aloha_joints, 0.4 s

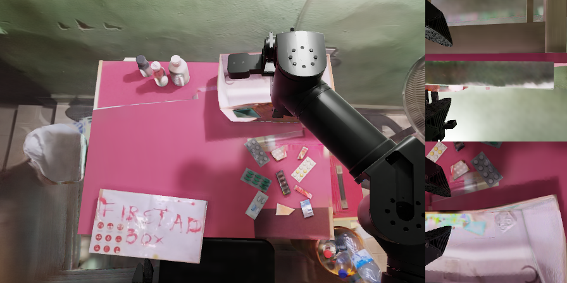R joints -96 -10 106 -50 -16 39 84, 582 -136 114, -10 -7 -99, 99 -1 -10, 44. L joints 68 16 -15 -114 97 -20 -52, 155 205 18, 100 -3 0, 0 0 100, 75. Camera 302 16 873, 22 2 -98, 4 -100 -1
[1.180, 0.274, -0.266, -1.989, 1.698, -0.344, -0.900, 0.79, -1.674, -0.183, 1.844, -0.878, -0.278, 0.678, 1.461, 0.47]

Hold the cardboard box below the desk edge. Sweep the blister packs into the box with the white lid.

[1.128, 0.309, -0.298, -2.008, 1.715, -0.385, -0.849, 0.78, -1.650, -0.185, 1.843, -0.875, -0.280, 0.677, 1.439, 0.46]
